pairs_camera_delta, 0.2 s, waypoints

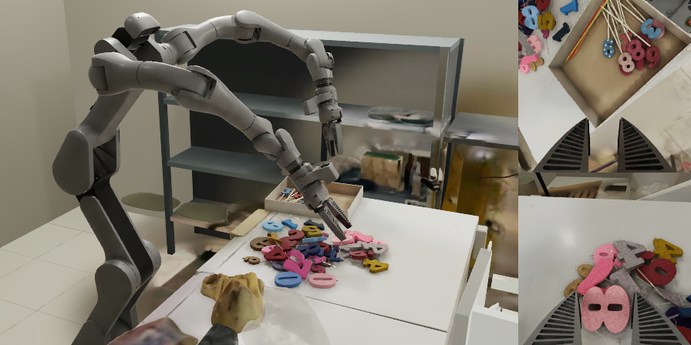R 262 177 1816, 61 79 7, -32 33 -88, 77. L 280 -76 2160, 18 98 -5, -38 11 92, 43. Camera 832, 0 -94 -34

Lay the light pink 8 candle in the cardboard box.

R: position x=+1 y=+5 z=+2 rotation rx=+0.0 ry=-0.2 rz=+0.2 grip=+1 | L: grip=+1
